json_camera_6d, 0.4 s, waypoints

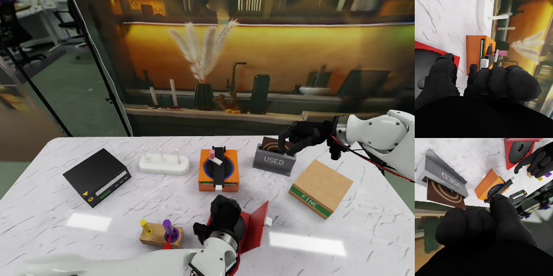R 243 44 614, -78 62 7, 24 39 -89, 0, tips 14 -142 183, 12 -160 185, 10 -130 121, 20 -128 110, 29 -125 98. L 28 234 656, -47 12 87, 51 -77 38, 41, tips -49 130 184, -46 191 185, -16 137 116, -2 136 108, 9 134 100. Camera 702, -2 -71 -71
{"right": {"position": [0.243, 0.044, 0.614], "rotation": [0.577, 0.680, 0.453, 0.236, 0.391, -0.889], "gripper": 0.000, "thumb": [0.014, -0.142, 0.183], "index": [0.012, -0.160, 0.185], "middle": [0.010, -0.130, 0.121], "ring": [0.020, -0.128, 0.110], "little": [0.029, -0.125, 0.098]}, "left": {"position": [0.028, 0.234, 0.656], "rotation": [-0.717, -0.628, -0.302, 0.512, -0.768, 0.384], "gripper": 0.041, "thumb": [-0.049, 0.130, 0.184], "index": [-0.046, 0.191, 0.185], "middle": [-0.016, 0.137, 0.116], "ring": [-0.002, 0.136, 0.108], "little": [0.009, 0.134, 0.100]}}

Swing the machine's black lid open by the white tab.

{"right": {"position": [0.243, 0.044, 0.614], "rotation": [0.577, 0.680, 0.453, 0.237, 0.391, -0.889], "gripper": 0.000, "thumb": [0.014, -0.142, 0.183], "index": [0.012, -0.160, 0.185], "middle": [0.010, -0.130, 0.121], "ring": [0.020, -0.128, 0.110], "little": [0.029, -0.125, 0.098]}, "left": {"position": [0.014, 0.206, 0.685], "rotation": [-0.716, -0.629, -0.302, 0.510, -0.767, 0.389], "gripper": 0.044, "thumb": [-0.049, 0.130, 0.184], "index": [-0.046, 0.191, 0.185], "middle": [-0.016, 0.137, 0.116], "ring": [-0.002, 0.136, 0.108], "little": [0.009, 0.134, 0.100]}}
